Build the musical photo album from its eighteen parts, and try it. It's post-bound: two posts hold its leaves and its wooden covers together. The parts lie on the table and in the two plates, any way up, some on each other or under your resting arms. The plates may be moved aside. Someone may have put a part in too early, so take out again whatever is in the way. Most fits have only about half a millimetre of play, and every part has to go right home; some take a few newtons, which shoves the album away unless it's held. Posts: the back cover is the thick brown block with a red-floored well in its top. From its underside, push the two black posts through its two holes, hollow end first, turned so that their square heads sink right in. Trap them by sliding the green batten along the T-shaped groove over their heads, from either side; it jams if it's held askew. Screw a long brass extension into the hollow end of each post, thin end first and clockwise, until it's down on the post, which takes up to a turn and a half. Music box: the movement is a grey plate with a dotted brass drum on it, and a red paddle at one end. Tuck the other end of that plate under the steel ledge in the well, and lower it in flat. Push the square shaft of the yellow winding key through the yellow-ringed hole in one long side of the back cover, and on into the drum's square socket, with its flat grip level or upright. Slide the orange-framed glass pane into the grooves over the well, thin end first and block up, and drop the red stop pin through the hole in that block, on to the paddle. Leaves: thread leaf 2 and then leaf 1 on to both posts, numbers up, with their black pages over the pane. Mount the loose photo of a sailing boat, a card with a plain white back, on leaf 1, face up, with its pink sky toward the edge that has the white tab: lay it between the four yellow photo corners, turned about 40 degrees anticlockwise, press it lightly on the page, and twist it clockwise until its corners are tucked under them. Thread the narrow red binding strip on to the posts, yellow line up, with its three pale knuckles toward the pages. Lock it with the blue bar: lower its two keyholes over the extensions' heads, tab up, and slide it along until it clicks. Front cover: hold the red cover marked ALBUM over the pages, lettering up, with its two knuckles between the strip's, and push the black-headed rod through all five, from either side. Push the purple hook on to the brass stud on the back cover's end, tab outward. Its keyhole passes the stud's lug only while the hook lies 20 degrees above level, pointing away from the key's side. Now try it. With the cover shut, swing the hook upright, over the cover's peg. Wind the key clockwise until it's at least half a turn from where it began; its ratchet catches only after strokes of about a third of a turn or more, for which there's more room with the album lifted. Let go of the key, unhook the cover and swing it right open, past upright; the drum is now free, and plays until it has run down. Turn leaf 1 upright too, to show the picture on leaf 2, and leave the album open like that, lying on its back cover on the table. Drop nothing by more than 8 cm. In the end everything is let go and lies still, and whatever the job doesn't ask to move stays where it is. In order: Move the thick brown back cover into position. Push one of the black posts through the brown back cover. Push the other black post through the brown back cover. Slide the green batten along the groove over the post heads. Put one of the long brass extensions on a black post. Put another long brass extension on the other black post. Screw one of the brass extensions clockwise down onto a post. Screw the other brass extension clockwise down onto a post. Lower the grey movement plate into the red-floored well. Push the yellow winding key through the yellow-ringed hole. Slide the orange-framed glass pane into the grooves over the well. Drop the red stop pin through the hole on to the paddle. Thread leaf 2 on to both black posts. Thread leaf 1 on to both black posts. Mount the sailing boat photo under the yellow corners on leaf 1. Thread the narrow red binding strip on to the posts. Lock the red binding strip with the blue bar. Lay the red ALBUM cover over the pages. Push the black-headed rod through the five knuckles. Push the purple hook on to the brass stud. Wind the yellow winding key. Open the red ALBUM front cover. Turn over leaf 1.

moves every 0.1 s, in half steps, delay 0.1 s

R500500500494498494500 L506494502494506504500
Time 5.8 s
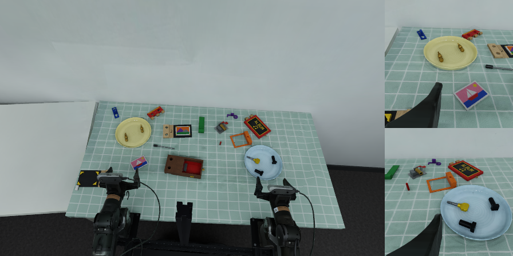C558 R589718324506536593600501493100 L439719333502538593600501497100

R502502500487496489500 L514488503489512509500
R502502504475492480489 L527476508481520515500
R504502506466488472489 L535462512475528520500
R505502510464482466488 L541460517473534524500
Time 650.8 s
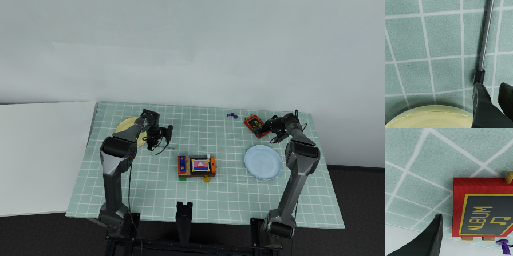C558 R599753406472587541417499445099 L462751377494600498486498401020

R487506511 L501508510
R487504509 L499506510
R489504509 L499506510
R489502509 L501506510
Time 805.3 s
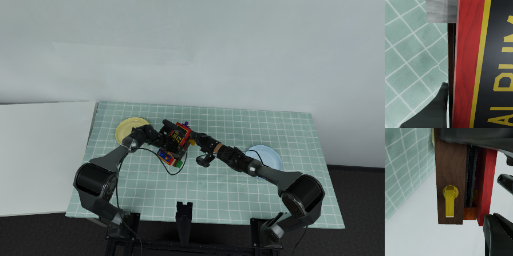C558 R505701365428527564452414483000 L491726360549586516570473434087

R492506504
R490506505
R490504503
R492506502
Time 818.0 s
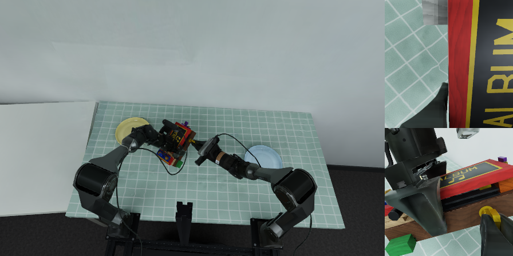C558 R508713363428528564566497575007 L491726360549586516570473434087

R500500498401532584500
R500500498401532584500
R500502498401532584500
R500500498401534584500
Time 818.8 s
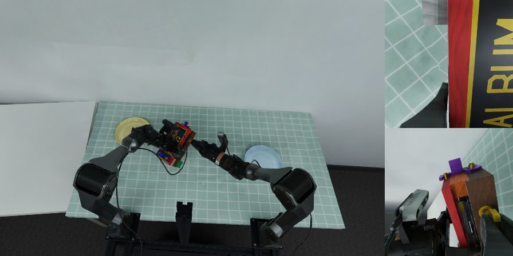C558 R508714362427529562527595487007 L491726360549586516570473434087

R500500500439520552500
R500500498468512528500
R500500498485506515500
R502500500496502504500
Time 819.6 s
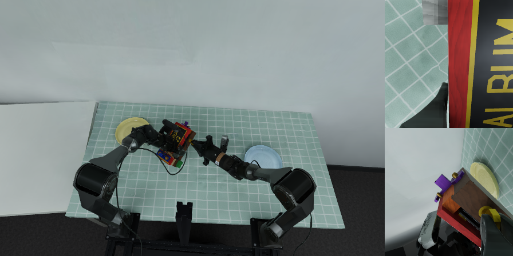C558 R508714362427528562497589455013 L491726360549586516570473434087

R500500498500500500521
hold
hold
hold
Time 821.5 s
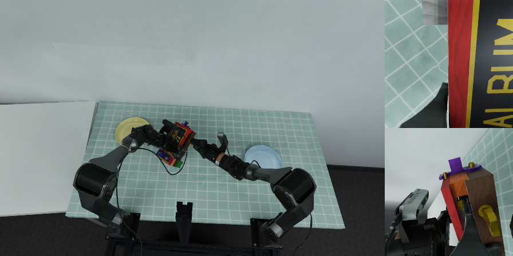C558 R508714362427529562539592502039 L491726360549586516570473434087

R500500502605464411500
R500502502603464411500
R502500502603464409500
R502500502603464409500
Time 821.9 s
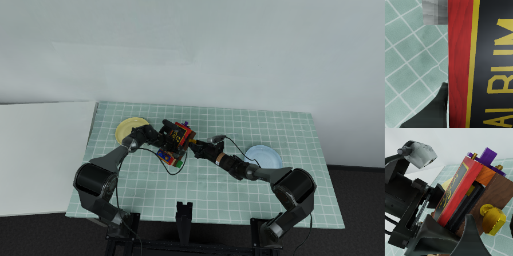C558 R508713362428528563568547557039 L491726360549586516570473434087

R502500504603464409500
R502500504603464409500
R502498504584470427500
R500496506563478444500
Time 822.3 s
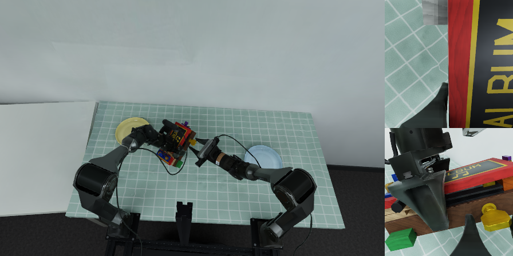C558 R508713362428528563554467577039 L491726360549586516570473434087

R500496506534488470500
R500496506517494485500
R500494506506498496500
R500494506
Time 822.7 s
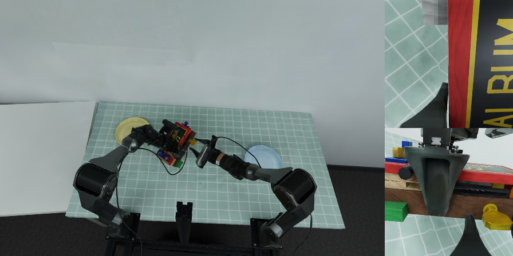C558 R508713362428528563545450574039 L491726360549586516570473434087

R500494506
R500496506
R500496506
R500496504
R500496504
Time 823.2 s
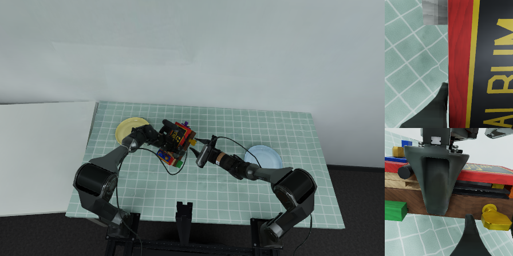C558 R508713362428528563545449574039 L491726360549586516570473434087

R500496504
R500496504
R500496504
R500496504
R500498504
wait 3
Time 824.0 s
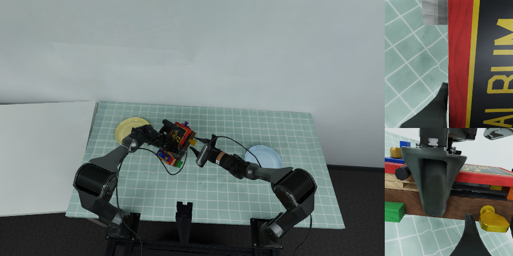C558 R508713362427527563544449573039 L491726360549586516570473434087

hold
R500500500498500500495
R500500500500500500495
R500500500500500500492
R500500500500500500492
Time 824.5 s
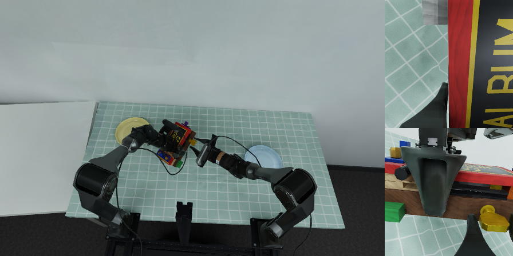C558 R508713362428528563544449574034 L491726360549586516570473434087

R500500500500500500492
R500500500500500500492
R500500498500500500492
R500500498500500500495
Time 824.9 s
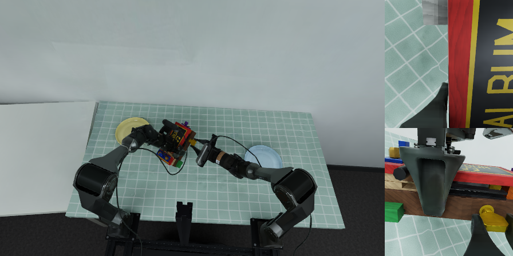C558 R508713363428528563545449574026 L491726360549586516570473434087

R500500498500500500495
R500500498500500500506
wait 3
R500500498468512526500
R500500498435522554500
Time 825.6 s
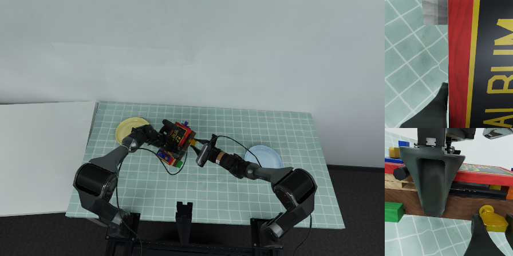C558 R508713363428528563546451574026 L491726360549586516570473434087

R502502500409532578500
R500500500401536586500
R500500500399536588500
R500502500399536588500
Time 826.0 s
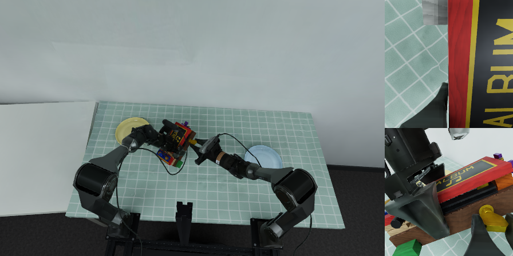C558 R508713363428529563569517571026 L491726360549586516570473434087

R500502500397536589500
R500502500397536591500
R500502500397536591500
R500502500399536588500
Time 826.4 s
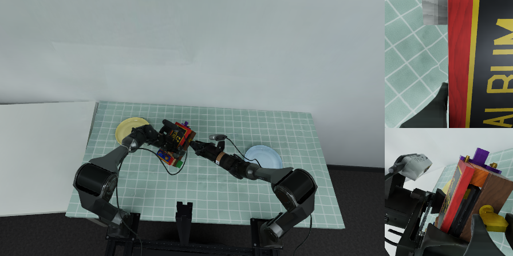C558 R508714362428530562559573534026 L491726360549586516570473434087

R500502500399536588500
R500502500399536588500
R500502500418530573500
R500504500437524556500
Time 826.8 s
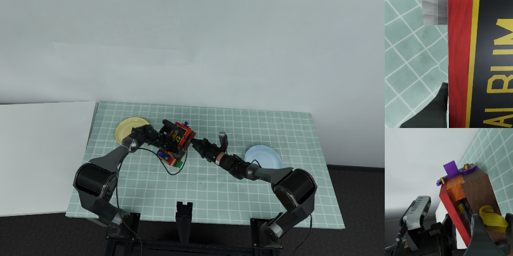C558 R508714362427530561519595476026 L491726360549586516570473434087

R502504502466514532500
R502504502483508517500
R500502500494502506500
hold
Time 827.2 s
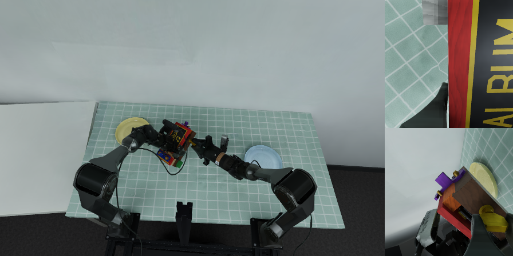C558 R508714362427529561499590456026 L491726360549586516570473434087

hold
hold
hold
hold
R500502500500500502516
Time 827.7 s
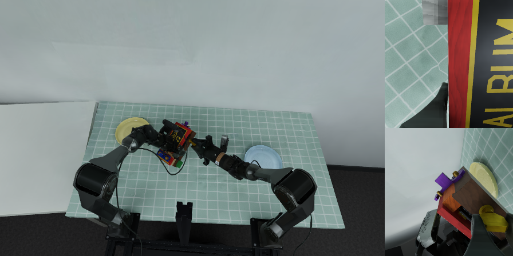C558 R508714362427529561499590456026 L491726360549586516570473434087

R500502500500500502516
R500504500500500500510
R502508500
R502510500
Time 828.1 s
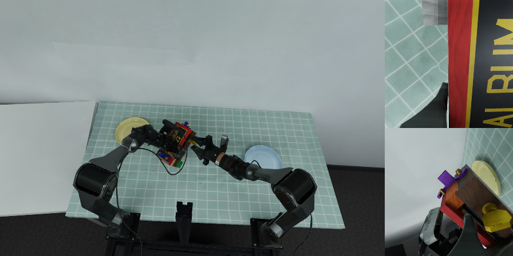C558 R508713361426527561497590457042 L491726360549586516570473434087

R502510500
R502510500
R502510502
R502508502
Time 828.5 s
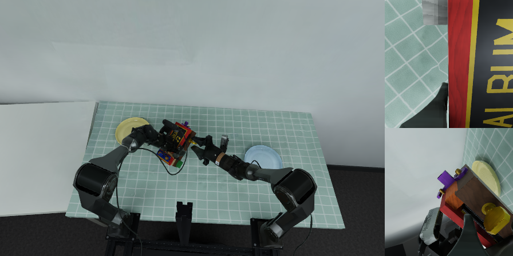C558 R508713361426527561497590457042 L491726360549586516570473434087

R502508502
R502508502
R502510502
R502510502
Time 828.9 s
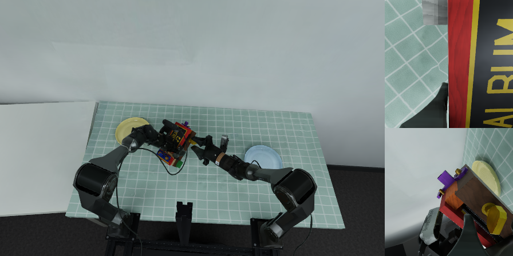C558 R508713361426527561497590457042 L491726360549586516570473434087

R502508502
R502510502
R502510502
R502508502
R502508502
R502510502
R502510502
R502508502
R502510502
R502508502
R517504487
R534498474
R554496469498504494500
R562492472498506492500
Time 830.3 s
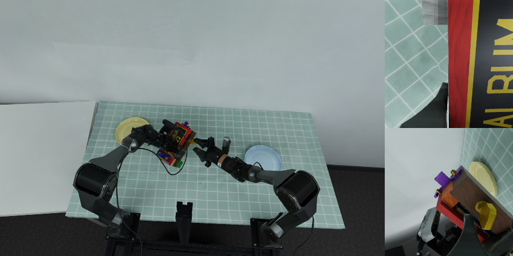C558 R511713359427528562497590456042 L491726360549586516570473434087

R570506492495514484496
R573520509493520476500
R578534527490524469495
R582538537490528465500
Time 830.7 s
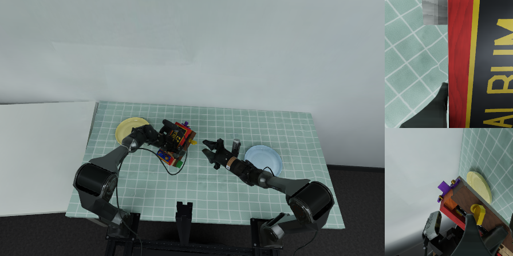C558 R521713358433534566500589454038 L491726360549586516570473434087

R568532532492524470500
R568532530488522471500
R570532530484522469500
R558526522486518475500
